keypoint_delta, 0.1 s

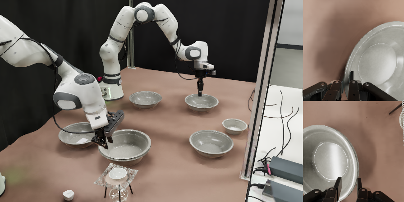R -189 705 1058, 14 96 25, -47 29 -84, 31. L 329 806 1801, -1 95 -30, -2 -30 -95, 11. Camera 860, 0 43 90, 100 0 0

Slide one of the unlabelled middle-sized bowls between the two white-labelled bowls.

R500500500 L480493473490504514493496492
